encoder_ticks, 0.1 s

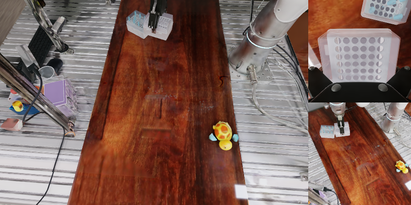R joints -2 -8 4 134 -1 51 22, 435 -96 112, -1 0 -100, -33 -94 0, 88. Camera 399 597 691, 4 -45 -89, -100 -7 0
2023,1960,2090,3573,2037,2631,2297,88

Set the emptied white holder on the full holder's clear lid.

2021,1979,2090,3564,2039,2605,2298,48
